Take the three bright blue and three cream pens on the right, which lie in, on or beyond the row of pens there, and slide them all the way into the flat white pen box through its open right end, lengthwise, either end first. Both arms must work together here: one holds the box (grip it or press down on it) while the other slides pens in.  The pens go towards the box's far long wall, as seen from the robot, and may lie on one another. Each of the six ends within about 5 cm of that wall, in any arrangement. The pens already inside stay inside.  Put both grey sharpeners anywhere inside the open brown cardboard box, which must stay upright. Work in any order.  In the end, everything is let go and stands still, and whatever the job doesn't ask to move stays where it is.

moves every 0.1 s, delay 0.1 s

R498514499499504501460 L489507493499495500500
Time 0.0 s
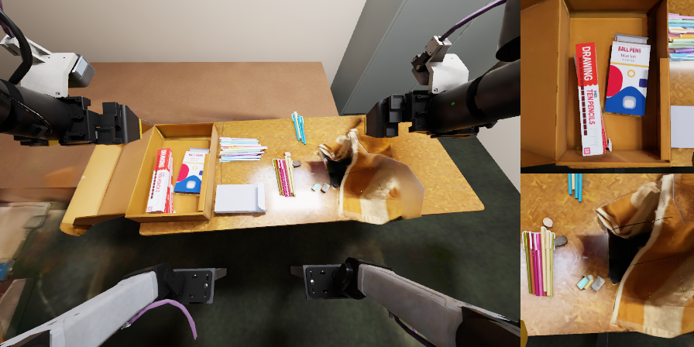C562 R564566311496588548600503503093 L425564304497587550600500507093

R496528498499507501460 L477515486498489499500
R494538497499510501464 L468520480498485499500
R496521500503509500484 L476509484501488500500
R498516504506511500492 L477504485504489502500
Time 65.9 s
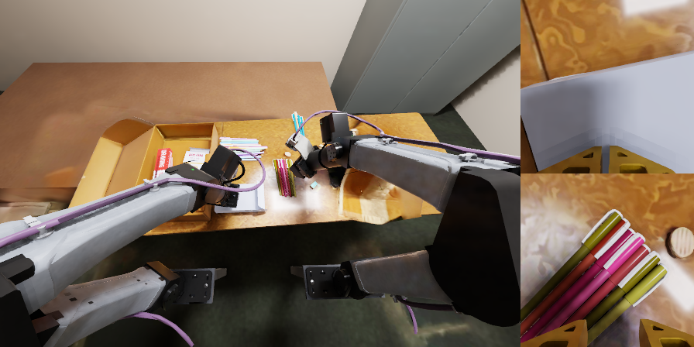C562 R527629325456584532566506575025 L471634298506596528599498485000

R518498548506530500500 L495511492496499502500
R518497550506530500500 L495511492496499502500
R519493553508530500500 L495511492496499502500
R519490555510530500500 L495511492496499502500
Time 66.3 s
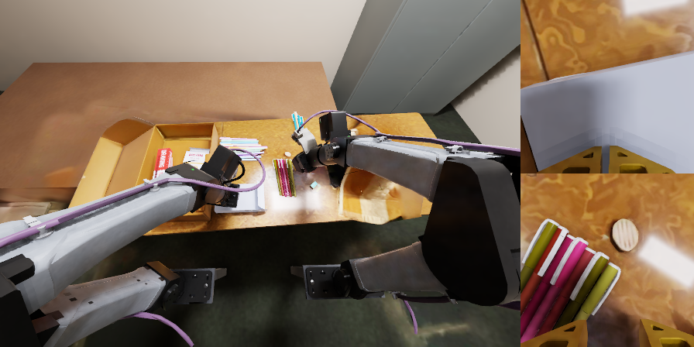C562 R532632332468586540583506555025 L471634298506596528599498485000

R519490554510531500500 L495511492496499502500
R519491553509531500500 L495511492496499502500
R519491553509531500500 L495511492496499502500
R513490544509523500500 L495511493496499502500
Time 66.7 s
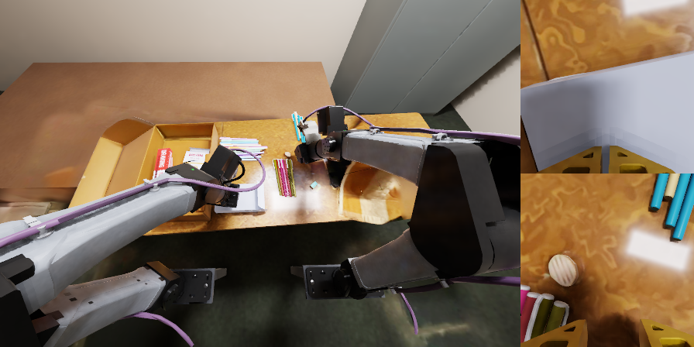C562 R537632342481586548595504531025 L471634298506596528599498485000

R512491540509522500500 L495511492496499502500
R511493538509521500500 L495511493496499502500
R509493537509519499500 L495511493497499502500
R506497534509514499500 L495511493496499502500
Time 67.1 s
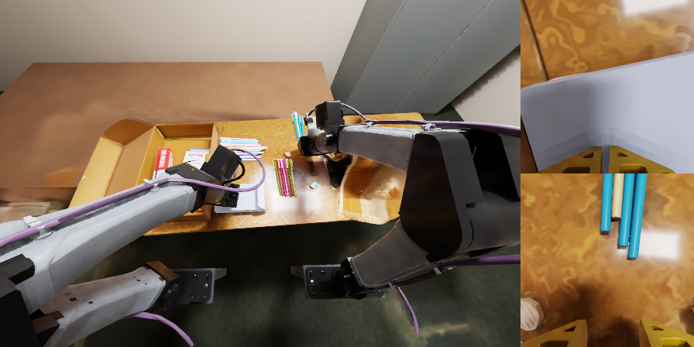C562 R541633348492586551599503511025 L471634298506596528599498485000

R503498530509509499500 L495511492496499502500
R500498529509505500500 L495511492496499502500
R499498529509503500500 L495511493496499502500
R498497529509502500500 L495511493496499502500
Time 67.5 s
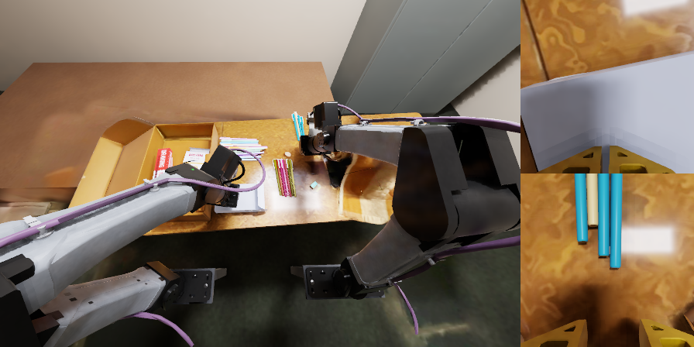C562 R542635349496586551600502503025 L471634298506596528599498485000

R499497530509502500500 L495511492496499502500
R498497529509502500500 L495511492496499502500
R498494528510502500500 L495511492496499502500
R498492526510502500500 L495511492496499502500
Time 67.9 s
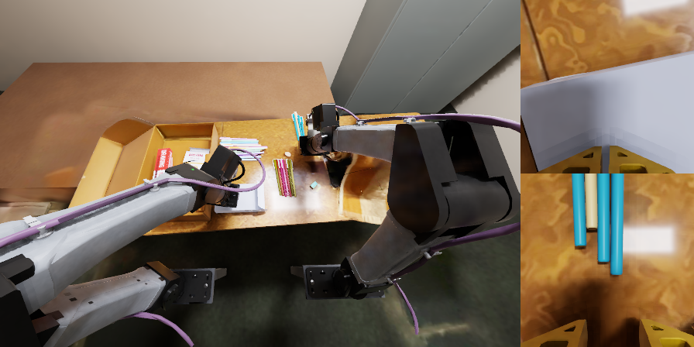C562 R542638351496586551600502503025 L471634298506596528599498485000

R498491526509502499500 L495511492496499502500
R498492524509501499500 L495511493496499502500
R498492523508502499500 L495511493496499502500
R499492523508502499500 L495511492497499502500
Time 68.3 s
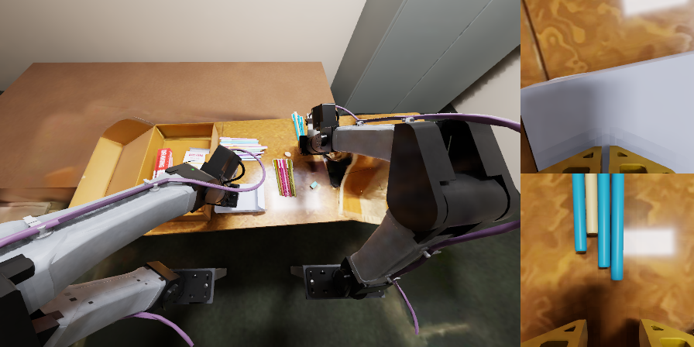C562 R542638352497585552600502503025 L471634298506596528599498485000

R499492520507502500500 L495511492496499502500
R499493515506501500500 L495511492496499502500
R499495509504500500500 L495511492496499502500
R499498504 L495511492496499502500
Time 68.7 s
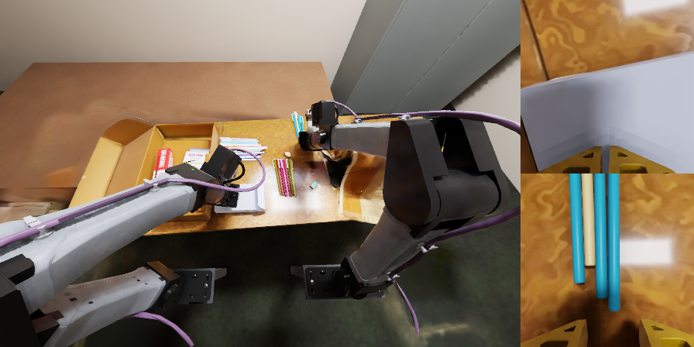C562 R542636356498582557600502501025 L471634298506596528599498485000

L495511492496499502500
L495511493496499502500
L495511492496499502500
L495511492496499502500
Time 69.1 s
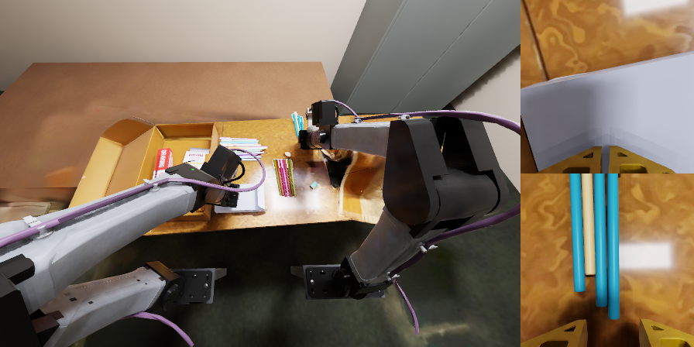C562 R542636358498581558600502501025 L471634298506596528599498485000

L495511492496499502500
L495511492496499502500
L495511492496499502500
L495511493496499502500
L495511492496499502500
L495511493496499502500
R498506502 L495511492496499502500
R497509504498499500500 L495511492496499502500
R497509504 L495511492496499502500
R498506505 L495511493496499502500
R499505504499500500500 L495511492496499502500
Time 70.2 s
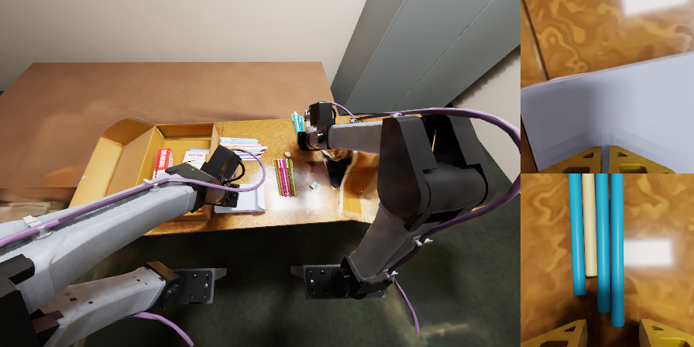C562 R542639358498582557600502501025 L471634298506596528599498486000

R500503505 L495511493496499502500
R500504505 L495511492496499502500
R500506504 L495511492496499502500
R501504503 L495511492496499502500
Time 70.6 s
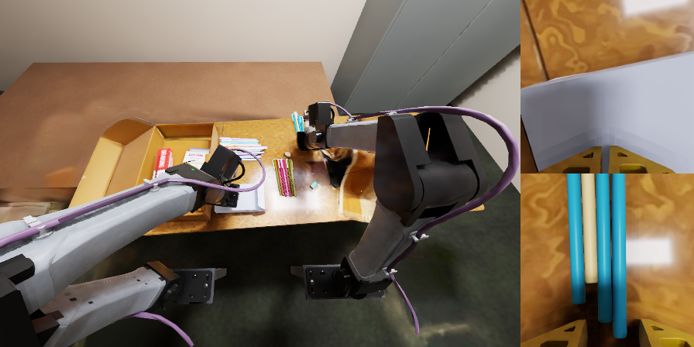C562 R542641359498583556600501501025 L471634298506596528599498486000

R500503502499500500500 L495511492496499502500
R500504500 L495511493496499502500
R501504499 L495511492496499502500
R501504498 L495511492496499502500
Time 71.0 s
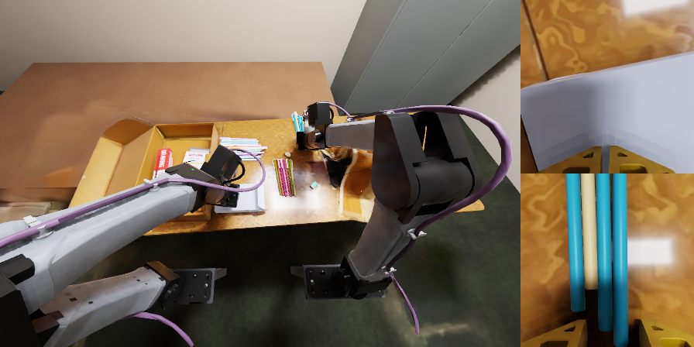C562 R542641360498583556600502501025 L471634298506596528599498486000

R501504498 L495511492496499502500
R501504498 L495511492496499502500
R501504498 L495511492496499502500
R501504498 L495511493496499502500
R501504498 L495511492496499502500
R501504498 L495511492496499502500
R501503498 L495511493496499502500
R501503498 L495511492496499502500
R501503498 L495511492496499502500
R501503497 L495511492496500502500
R501503497 L495511492496499502500
R501504500 L495511492496499502500
R501504502 L495511492496500502500
R500504503 L495511492496499502500
R500504502 L495511492496499502500
R500503499 L495511492496499502500
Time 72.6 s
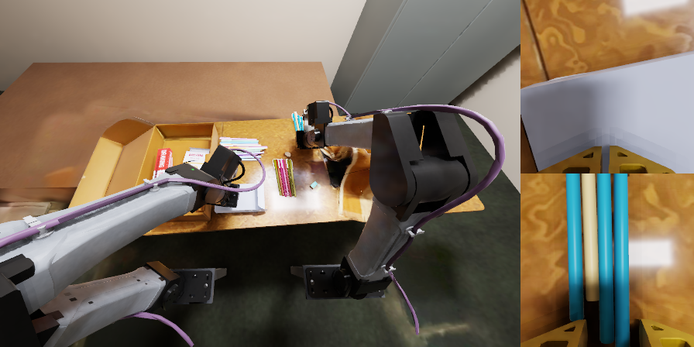C562 R541641362498582557600502501025 L471634298506596528599498486000

R501502496 L495511493496499502500
R501502495 L495511492496499502500
R500502495 L495511492496499502500
R500502495498500500495 L495511492496500502500
R500502495498500500495 L495511492496499502500
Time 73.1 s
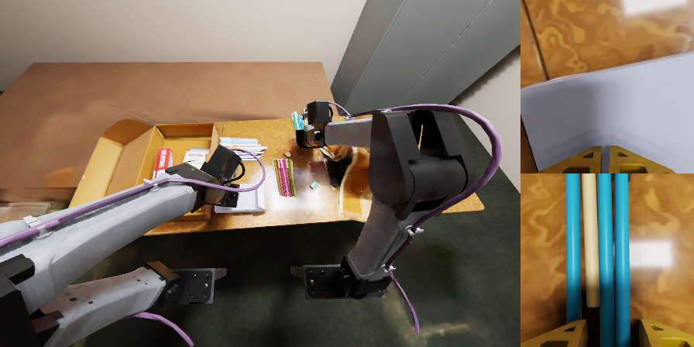C562 R541641362498582557600502501024 L471634298506596528599498486000

R501502495498500500492 L495511492496499502500
R502502495498500500492 L495511492496499502500
R501502495498500500492 L495511493496500502500
R500502495498500500493 L495511492496499502500
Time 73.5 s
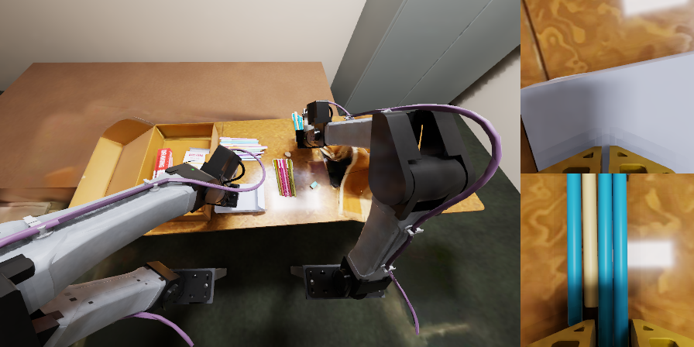C562 R541641362498582557600502502015 L471634298506596528599498486000

R500502495498500500495 L495511492496499502500
R500502495499500500495 L495511492496500502500
R501494495500500500506 L495511493496499502500
R501486496502500500500 L495511492496500502500
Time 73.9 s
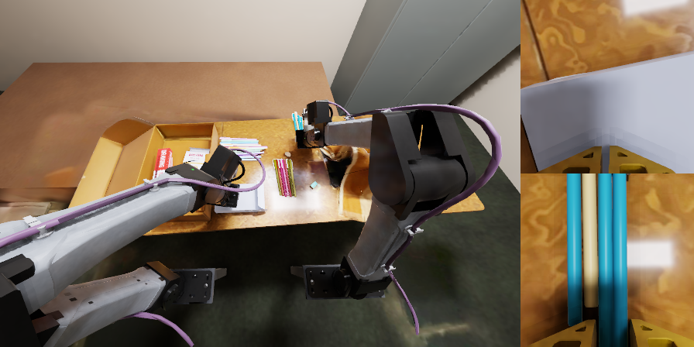C562 R541641362498582557600502502015 L471634298506596528599498486000

R501479496504500500500 L495511492496500502500
R500471496506500501500 L495511492496500502500
R500472499506500501500 L495511492496500502500
R499472504507500501500 L496511492496500502500
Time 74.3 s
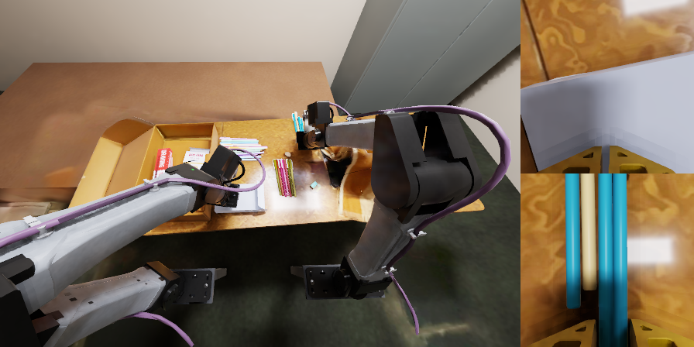C562 R542641360498584555600502502015 L471634298506596528599498486000

R499474509508500501500 L496511492496500502500
R499474510509500501500 L495511492496500502500
R499474510509500501500 L495511492496499502500
R498474510509500501500 L495511492496499502500
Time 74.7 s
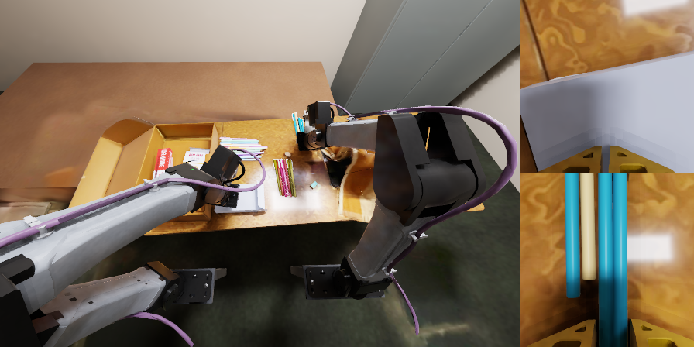C562 R542640359498584554600501501015 L471634298506596528599498486000

R498476510508500501500 L495511492496500502500
R499483509507500501500 L495511492496499502500
R500491507504500500500 L495511492496499502500
R500497505 L495511492496500502500
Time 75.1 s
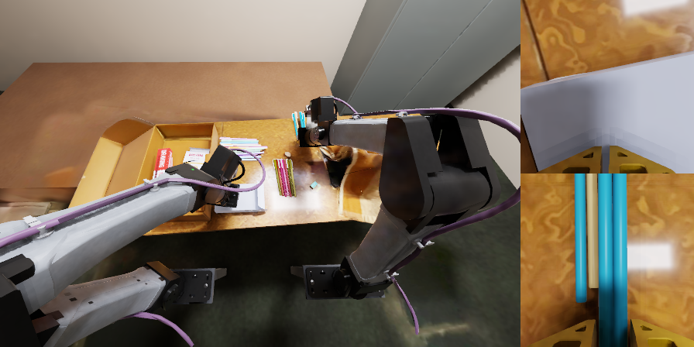C562 R541635360497581558600502502015 L471634298506596528599498486000

R499498504 L495511492496500502500
R500499504 L495511492496499502500
R500499503 L495511492496500502500
R501500502 L495511492496500502500
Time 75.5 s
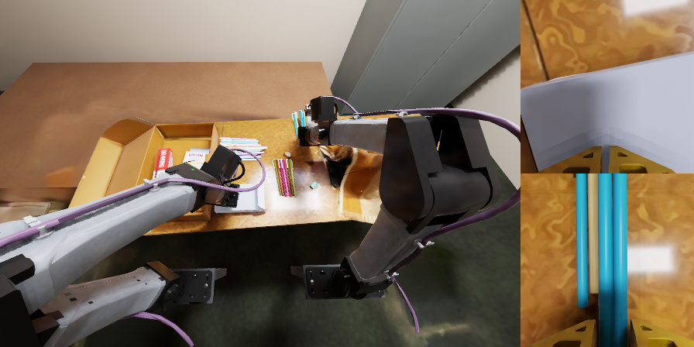C562 R541634361497580560600502502015 L471634298506596528599498486000

L495511492496499502500
L495511492496500502500
L495511492496499502500
L495511492496500502500
R500493493506495500500 L495511492496500502500
R499485485512490500500 L495511492496499502500
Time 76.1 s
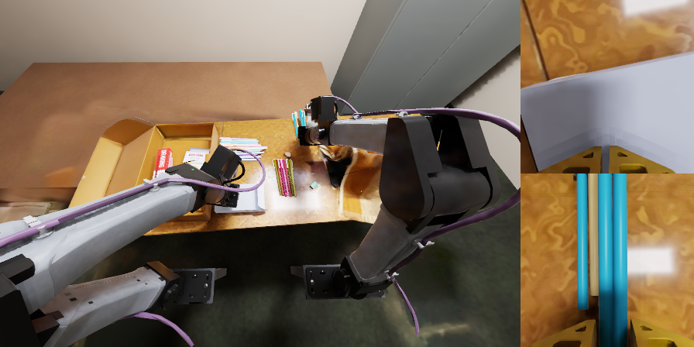C562 R541634361497580561600502502015 L471634298506596528599498486000

R498483476513483500500 L495511492496500502500
R497477478513479501500 L495511492496500502500
R495479482511475501500 L495511492496499502500
R493487479506472501500 L495511492496500502500
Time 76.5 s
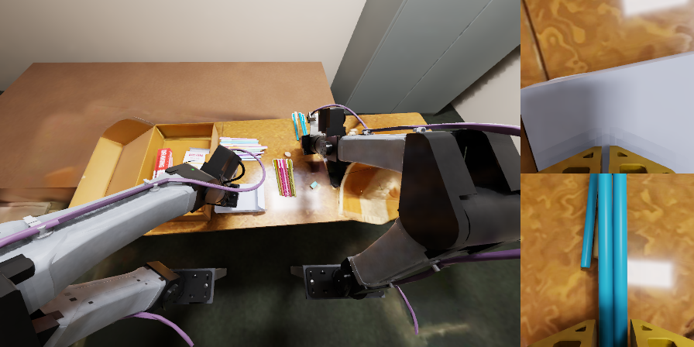C562 R543632353491575566599500514015 L471634298506596528599498486000

R490496474502469500500 L495511492496500502500
R489500470499468499500 L495511492496500502500
R489502465498467499500 L495511492496500502500
R488504461496467499500 L495511492496500502500
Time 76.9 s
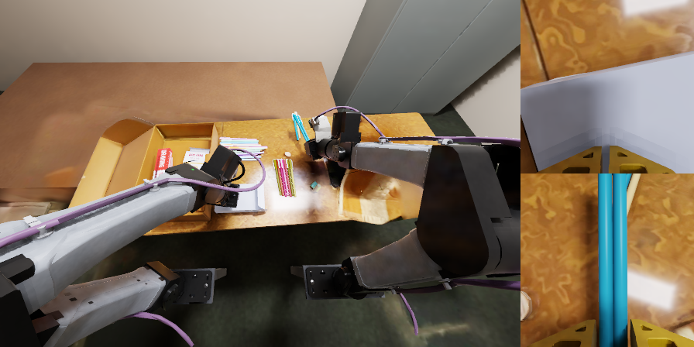C562 R543629347476572565593497538015 L471634298506596528599498486000

R488507457494467499500 L495511492496500502500
R488509454493467500500 L496511492496500502500
R488510452492467500500 L496511492496500502500
R488509450492467500500 L495511492496500502500
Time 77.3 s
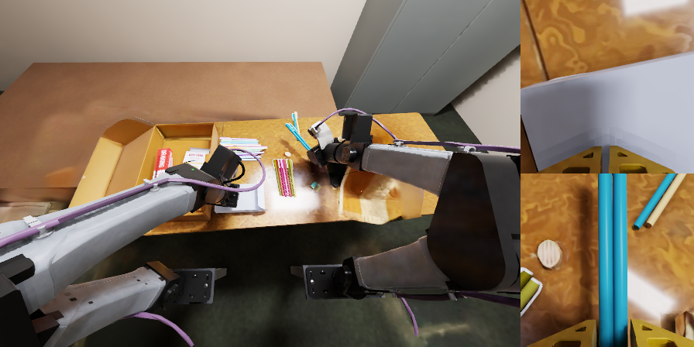C562 R543629340463574556579493561015 L471634298506596528599498486000

R487508449491467501500 L495511492496499502500
R487506450492467501500 L495511492496500502500
R488504451492467502500 L495511492496500502500
R488500453493468502500 L495511492496500502500
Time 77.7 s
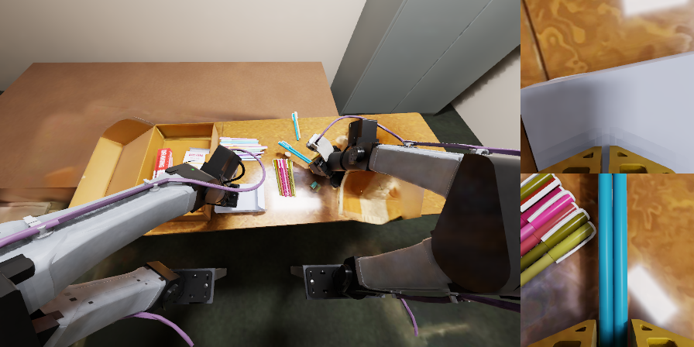C562 R543633328453579539558494581015 L471634298506596528599498486000

R489497455493468503500 L495511492496500502500
R489496456493469503500 L495511492496500502500
R490497455492469504500 L495511492496500502500
R490499453490470504500 L495511492496500502500
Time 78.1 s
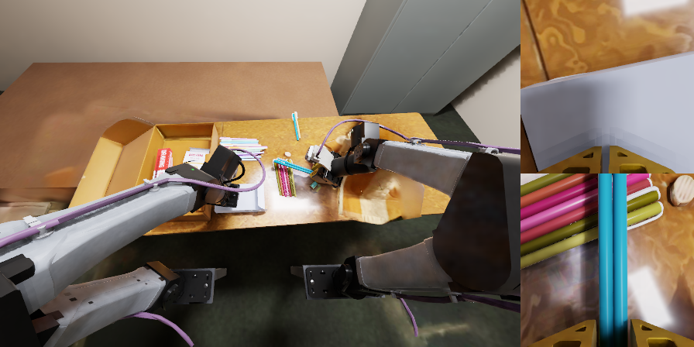C562 R543633321449582526535492593015 L471634298506596528599498486000

R490500461490478505500 L495511492496500502500
R490501462489480506500 L496511492496500502500
R491501463489482505500 L496511492496500502500
R492500465489483505500 L496511492496500502500
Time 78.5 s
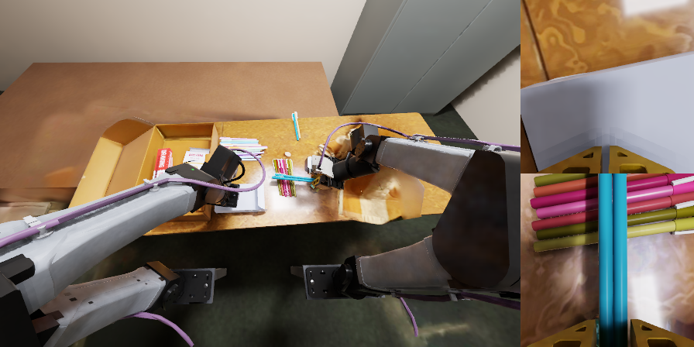C562 R542633312447584511509493599015 L471634298506596528599498486000

R493499469489487505500 L495511492496499502500
R493499475489492505500 L495511492496499502500
R494499479489496505500 L495511492496500502500
R493502481489498503500 L495511492496500502500
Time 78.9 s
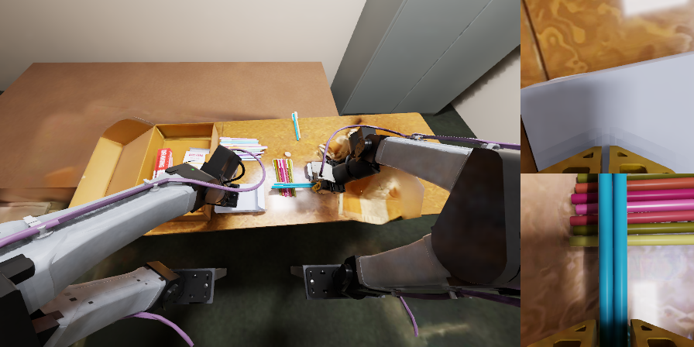C562 R542633308447584504497493600015 L471634298506596528599498486000

R492505481489499502500 L495511492496499502500
R492506481489500501500 L495511492496500502500
R491509481489500501500 L495511492496500502500
R490511481489501500500 L495511492496499502500
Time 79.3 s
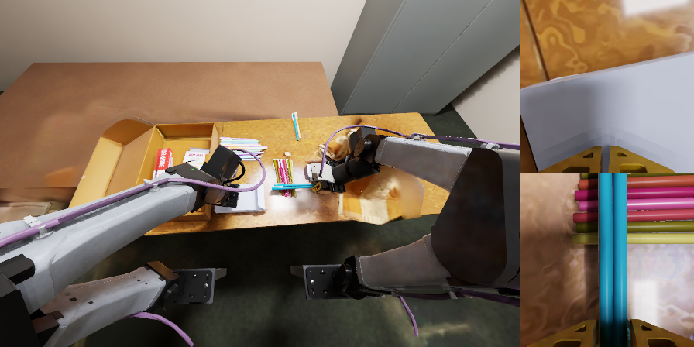C562 R542634308448585504496493600015 L471634298506596528599498486000

R490512481489501500500 L495511492496500502500
R492511480489502501500 L495511492496500502500
R493508481489502502500 L495511492496499502500
R494507480489502503500 L495511492496500502500
